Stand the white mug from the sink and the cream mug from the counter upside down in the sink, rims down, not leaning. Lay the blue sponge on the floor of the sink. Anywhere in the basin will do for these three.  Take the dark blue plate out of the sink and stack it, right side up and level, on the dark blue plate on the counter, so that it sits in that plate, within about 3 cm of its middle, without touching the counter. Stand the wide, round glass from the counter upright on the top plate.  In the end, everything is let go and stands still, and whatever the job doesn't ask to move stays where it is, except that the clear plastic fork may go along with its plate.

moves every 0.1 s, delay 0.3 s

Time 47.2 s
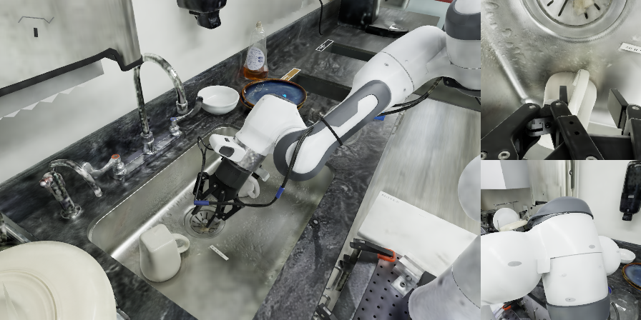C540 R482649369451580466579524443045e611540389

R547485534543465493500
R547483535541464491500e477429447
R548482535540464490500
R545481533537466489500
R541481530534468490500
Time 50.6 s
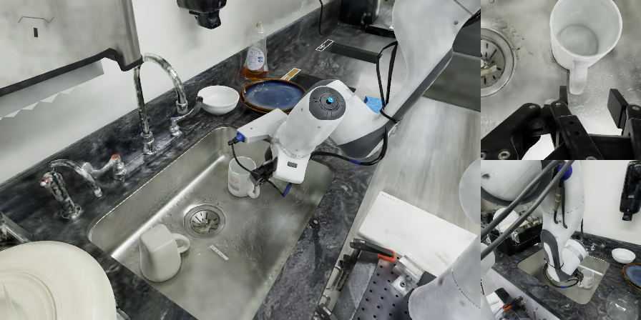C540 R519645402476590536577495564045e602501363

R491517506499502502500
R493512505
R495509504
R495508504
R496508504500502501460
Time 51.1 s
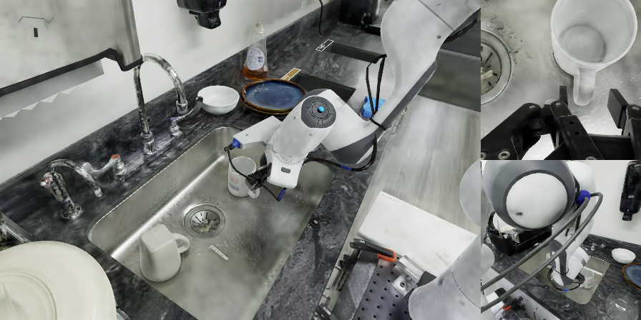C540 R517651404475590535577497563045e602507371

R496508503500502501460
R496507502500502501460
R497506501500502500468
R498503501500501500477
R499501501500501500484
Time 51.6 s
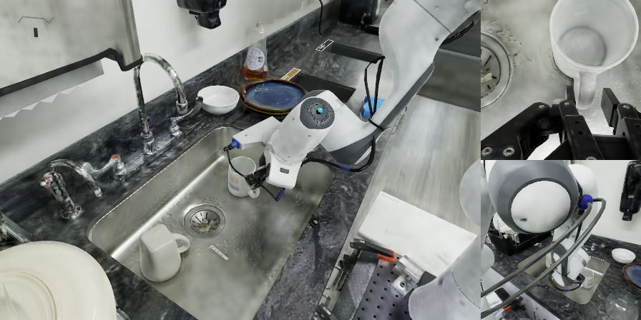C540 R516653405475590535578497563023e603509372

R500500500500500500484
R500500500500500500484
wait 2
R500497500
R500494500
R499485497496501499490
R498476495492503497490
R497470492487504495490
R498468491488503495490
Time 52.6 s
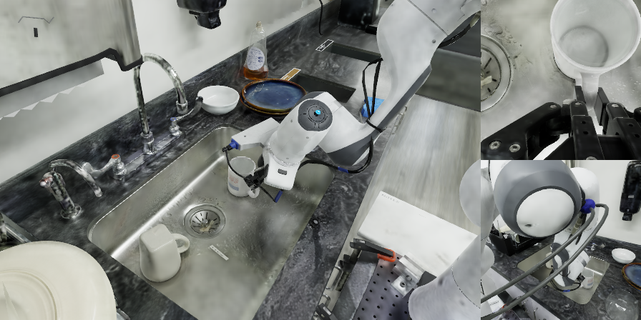C540 R515653405475590535579498562016e602509373

R499465490487503495490
R502468489488502496490
R503465485483503493490
R506464482478506491490
R504465477472507490490
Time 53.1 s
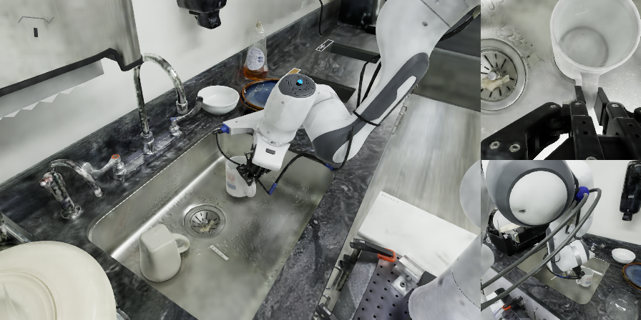C540 R512647403482596519584505554016e602506370

R499468475469508491490
R493474473467508493490
R489479471465509494490
R487484469464509495490
R485487468464510495490
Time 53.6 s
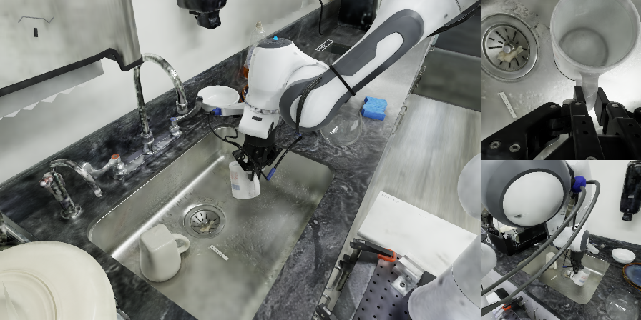C540 R513637395499599487592506539016e606506370

R484490467464510495490
R484493468464511495490
R485496469464512494490
R486497470463513493490
R487499472464513493490
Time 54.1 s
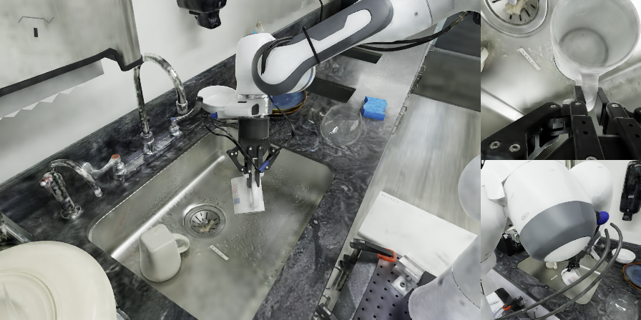C540 R512635383505585448598507521016e606519380

R487500474465513494490e488551521
R487502478469512495490e490547517
R488502483472510496490
R489502490480507499490
R490501495487505501490
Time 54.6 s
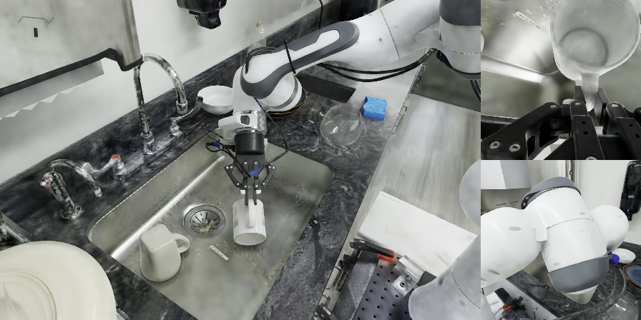C540 R511641371503556417600499503016e602537388

R492499500493503502490
R494499502496501502490
R494499502498501503490
R495499502499501503490
R495499502499501503490
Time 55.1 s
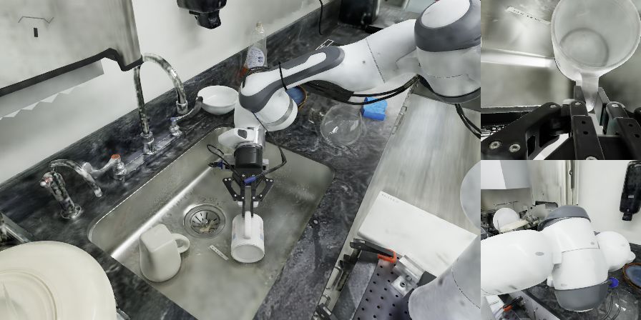C540 R509644368500542409600495497016e601548391

R495499502499501503490
R495499502499501503490
R495499502499501503490
R496499502499501504490
R496499502500500504490
R497499502500500504490
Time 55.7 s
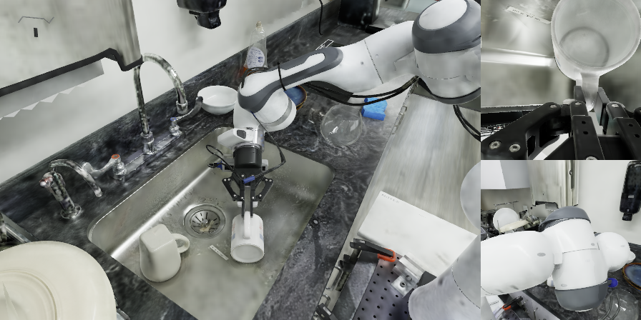C540 R509644368500541409600495497016e600548391

R497499502500500504490
R497499502
R498499501
hold
hold
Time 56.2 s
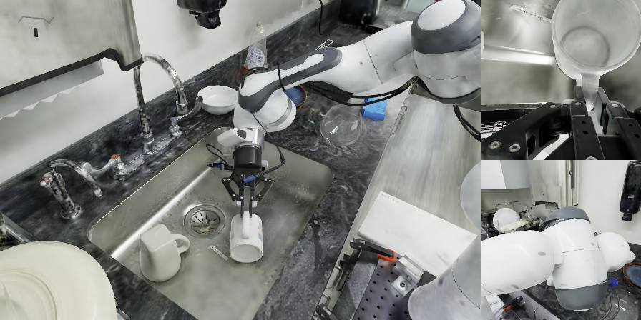C540 R508644368498540409600497497016e600549391

hold
hold
hold
R500499500501500499520
R500499500501500499520
R501499500501500499520
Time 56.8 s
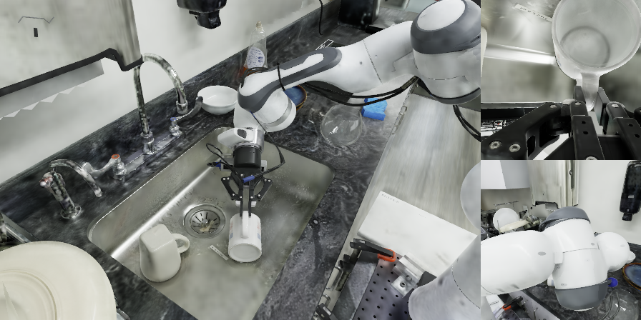C540 R508644369498540409600498497016e600549391

R503498499500499499512
R504498499
R504498499
R504498499
R504498499
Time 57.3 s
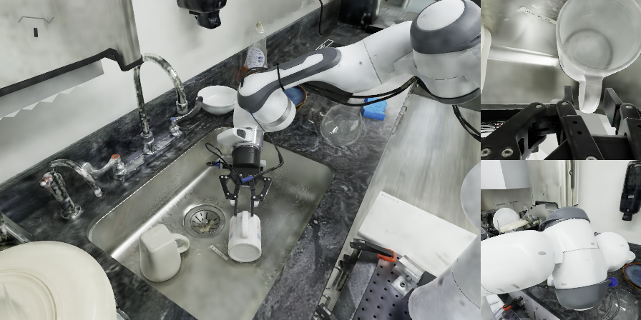C540 R507645369497541409600499496036e599549391

R504498499
R504498499
R503498500
R503499500
R502499500504500499500
R501500499508500499500
R501500497517500499500
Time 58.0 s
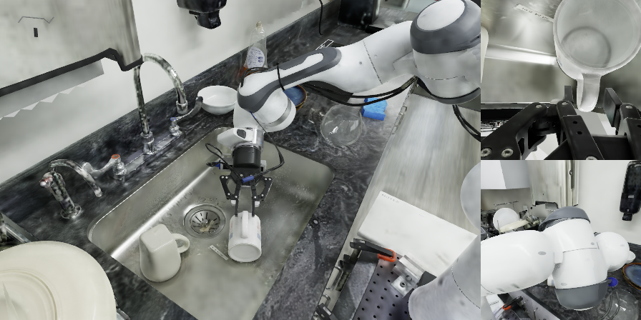C540 R508644369498541409600498497036e599548391

R500500495525500499500
R502498493532500499500
R505495492536500498500
R508495491538500498500
R510495491539499498500
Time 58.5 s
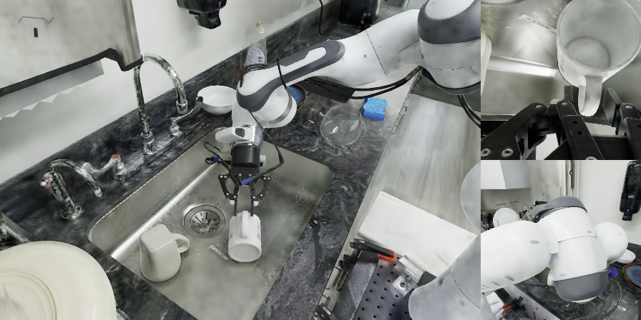C540 R507645369498554416600499497036e600540389

R510496492539500498500
R510495493539500498500
R509495495539500499500
R507495496539500499500
R505495496540500499500
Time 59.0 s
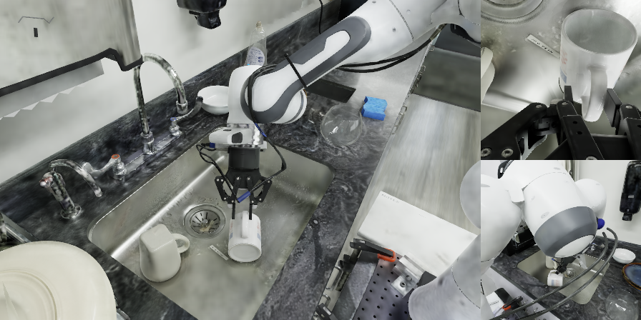C540 R506644366501587451600498498036e597515376

R503495497540500499500
R501495498540500500500
R498493497539500501500
R496493495538500503500
R495494493537500504500
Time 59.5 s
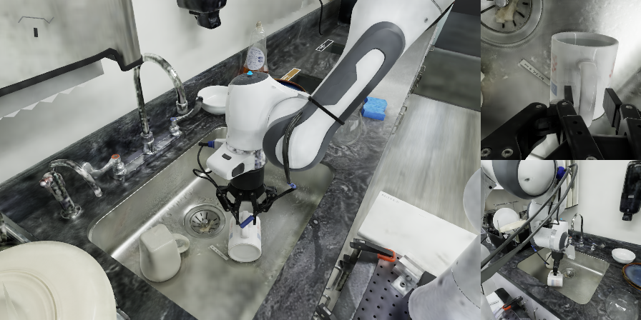C540 R509645365505600492600495498036e588498357

R495497491535500504500
R497499491534500503500
R496501490533500502500
R495503489531500502500
R494508488526499502500
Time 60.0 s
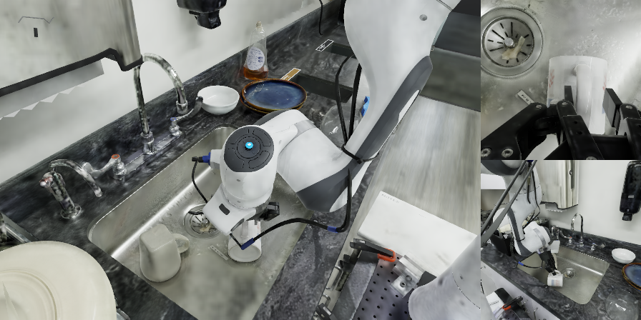C540 R509644365505591542600495498036e576492339

R493513487522499503500
R492516489515499503500e464523505
R491517490509500502500e468522506
R491517492504500502500
R491515493
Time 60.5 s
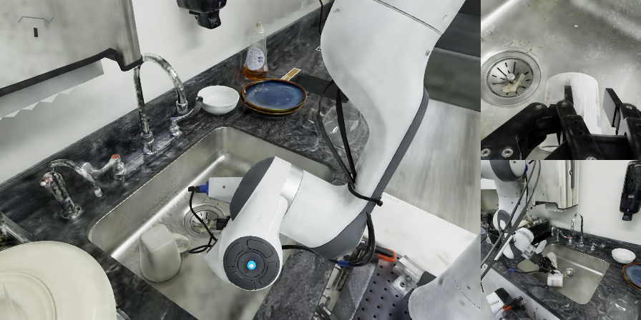C540 R510640364504564577600496498036e566495333

R492515493
R493515493
R494515492498500502500
R495513492
R497510493498500501464
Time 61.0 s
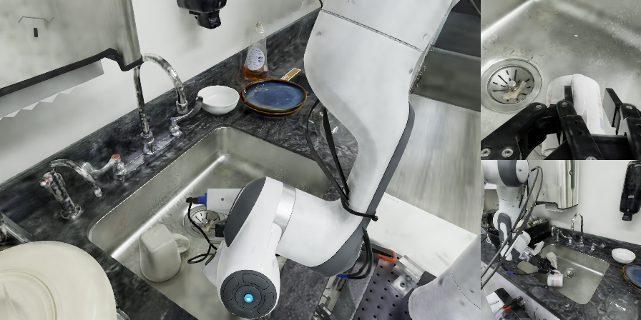C540 R509641364504560580600496497036e561498333

R498505496499500500464
R499501499500500500467
R499498500500500500477
R500497500500500500484
R500497500500500500484
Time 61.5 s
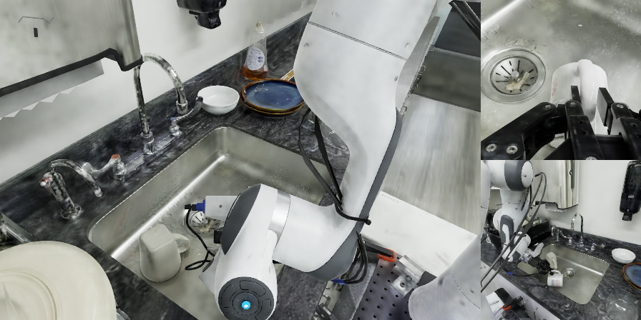C540 R508645362504561579600497497020e559500335

R500497500500500500484
R500497500
R500497500
R500497500
R500497500
R500497500
R501498501
R501498501
R501498501
R501498501
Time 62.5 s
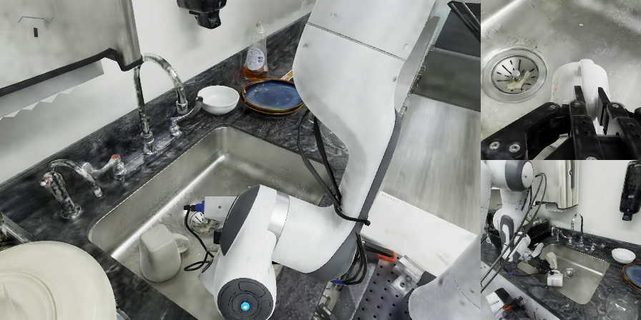C540 R508645362504561579600498497016e559500335

R501498501
R501498501
R501498501
R501498500
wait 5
R501497500
R501495500
R501488502497499499490
R501483504493498499490
R500480509484498499490
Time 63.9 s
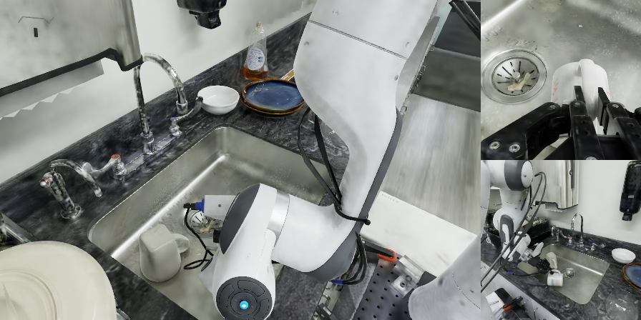C540 R508644362504561579600498496016e560499335

R500477514477497499490
R500477518472496499490
R500477520470496499490
R500481518469495499490
R499486516468495499490
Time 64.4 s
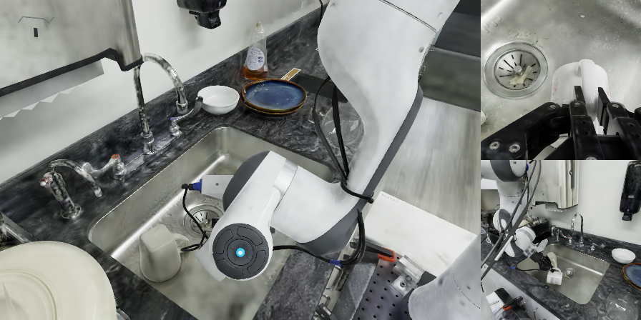C540 R507640363505574567600495498016e568494333

R498493514467495500490
R497499513466495500490
R495505512466495500490
R492509512466494501490
R489515512465495501490
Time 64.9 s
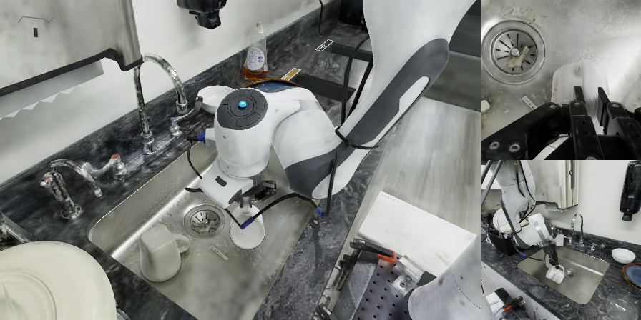C540 R508634370507595530600492502016e581488332

R488521511463495500490
R487526511461496500490
R485530511460497500490
R484533511460498501490
R484535511461498501490
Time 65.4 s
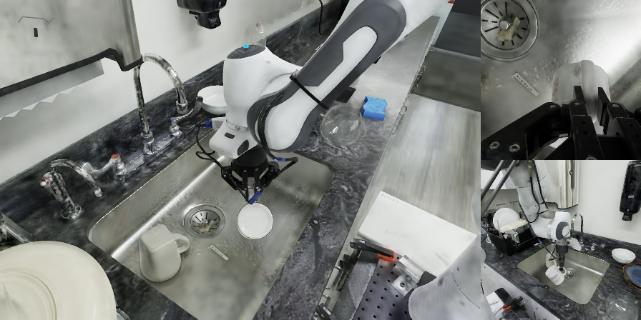C540 R511635376510599491599491511016e584492344

R485536509466499501490e491575572
R487537508470499500490e488572559
R489536504479500500490
R490534501486499500490
R492528499491499499490
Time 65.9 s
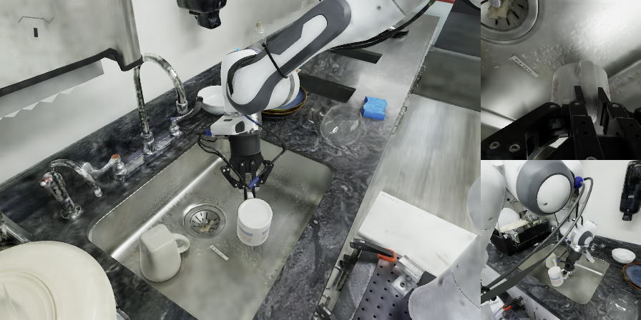C540 R510643380512587452598496517016e585509368

R495522498494499499490
R498516499496499498490
R500515498497499498490
R502514498497499498490
R502514499497499498490
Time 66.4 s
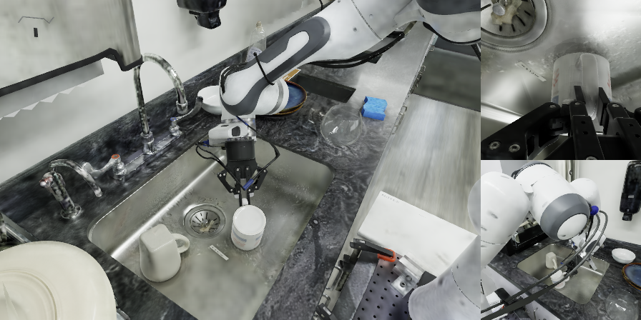C540 R508650381511580442599499517017e583520377

R503515499497500498490
R503515499497500498490
R503514498
R502512497
R501508497
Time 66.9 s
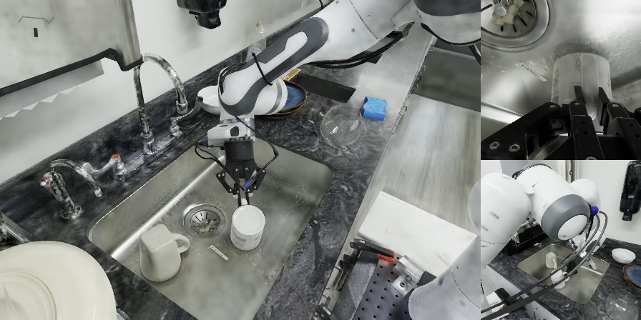C540 R507650381512580441598499517017e583522378

R500504498
hold
R500497501
R500496502
R500496502
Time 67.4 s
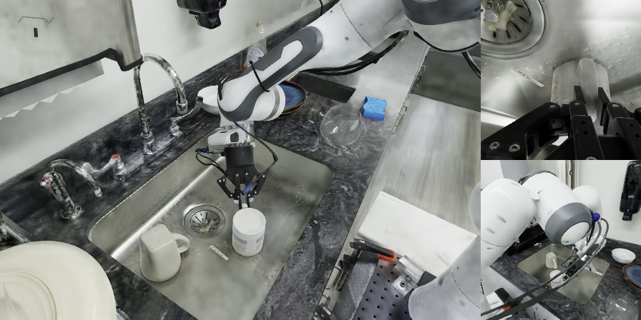C540 R508654380513578439598498517016e581524379

R500496502
R500496502
R500496502
R500496501
R501497501
R501497500
R501498499
R501499498
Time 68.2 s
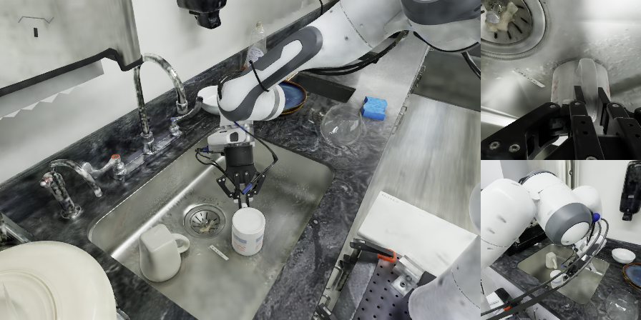C540 R508654381512579439598498517016e581524379

R501499498
R502500498
R502500498
R502500498
R502500498
R502500498
R502500498
R502500499
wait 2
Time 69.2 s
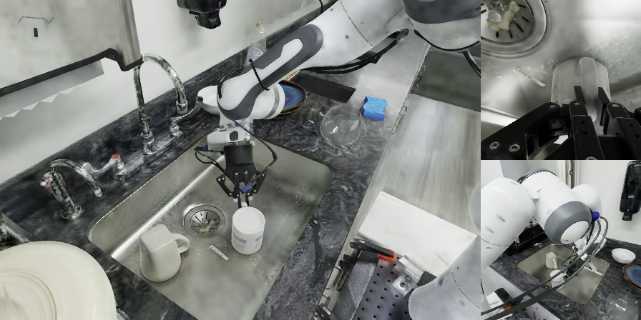C540 R508653381512579440598498518016e581524379

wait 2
R500501500500500500528
R500501500500500500528
R500501500500500500528
R499501501500500501520
R499501501500500501511
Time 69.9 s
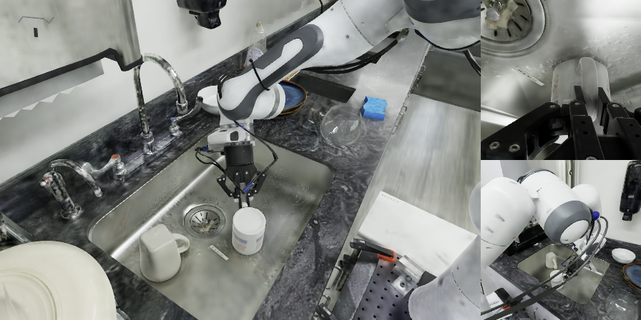C540 R508653380513579440598498518021e582524379

hold
hold
hold
hold
hold
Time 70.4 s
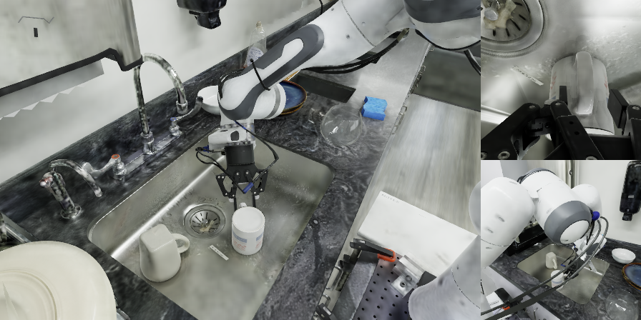C540 R508653380513578439598498518045e582524379

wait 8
R499498502
R498495505
R497487511
R496479517
R501469524503505496500
R507460529505510492500
R522450534511524483500
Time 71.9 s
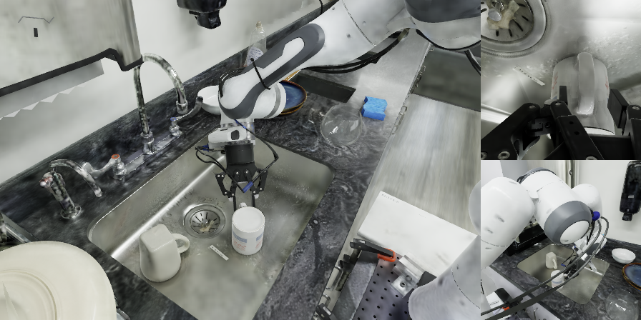C540 R508653382511579440598499518045e582523379

R535443537516537476500
R547440539521546470500
R556438537524550467500
R559439535525553467500
R559440534526554468500
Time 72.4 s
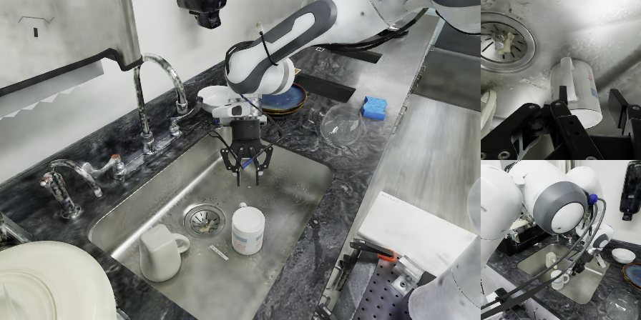C540 R513638397509585448597482486045e586513372

R560444533526556472493
R561448533527557475492
R563452534528558478494
R564455535529559480500
R566458535530559483500
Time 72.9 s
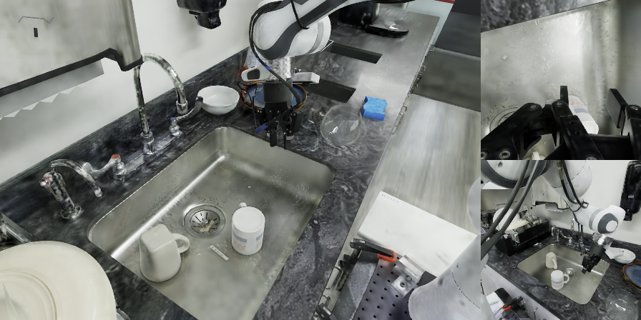C540 R535618413514594468554466423038e591495354

R567461535531559485500
R568468534532559488500
R567474533532559490500
R562482530531556493500
R557487527529553494500
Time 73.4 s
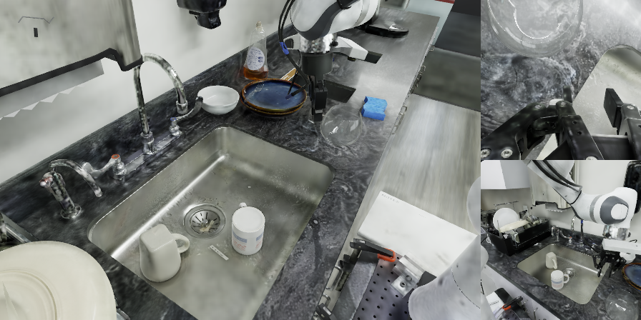C540 R560605428519598491480495402038e595487339

R547494522525546496500
R539499519522540498500
R527502514518530499500
R519503510514522499500
R510500506509514499500
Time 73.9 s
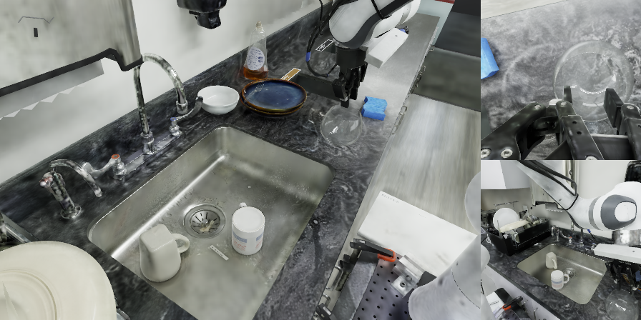C540 R580602438526596508430524432038e598485332

R505497504506509500500
R502495503504505500500
R502494503503504499500
R502494503503503499500
R502494503503503499500
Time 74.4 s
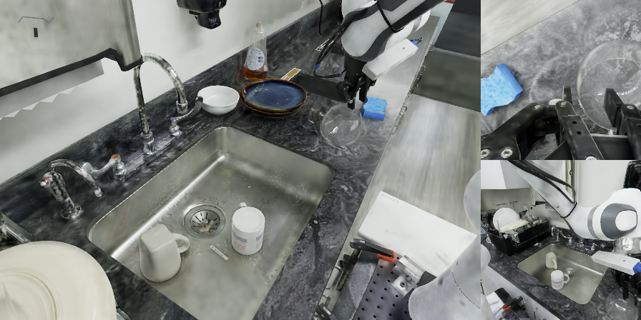C540 R586604441528595513418531452038e599484332

R501494503503502499500
R501495501
R500497500
hold
hold
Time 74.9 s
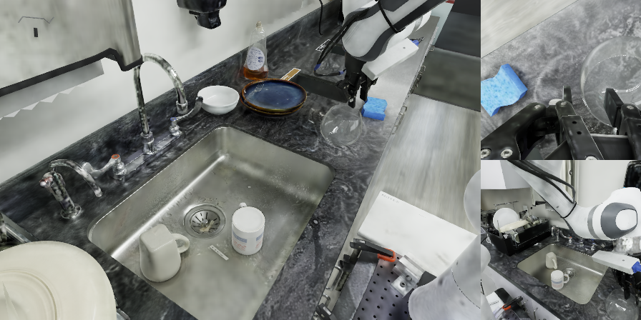C540 R586603442529595515417532455038e599484332

hold
hold
hold
hold
hold
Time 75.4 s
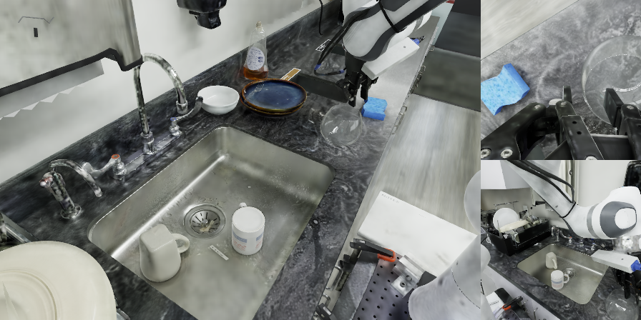C540 R586603442529594516417533455038e599484331

R501504501
R502508502
R504518504
R505527505
R505531507
R505533508
R504527508
R504521507
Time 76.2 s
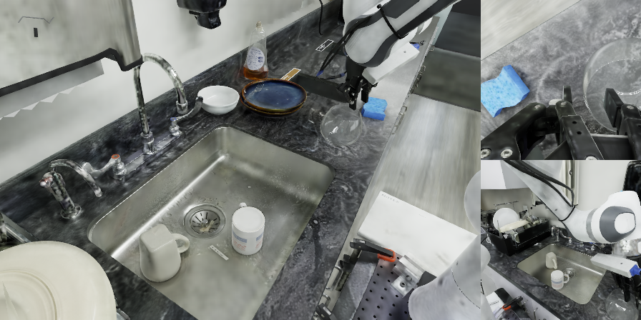C540 R588607442530594517417534455038e600485333

R502513506
R501508506
R501505506
R501504506
R501504505499501500462
